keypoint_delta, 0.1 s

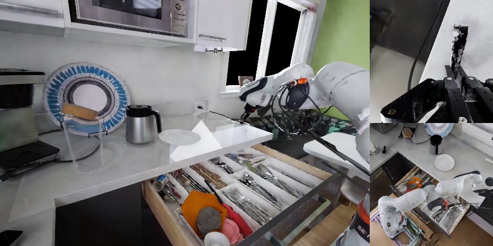R 418 357 1202, -15 90 42, -64 23 -73, 10. Camera 378, 1 30 95, 100 -4 0

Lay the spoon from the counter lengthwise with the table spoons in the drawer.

R498454468494506488506500502
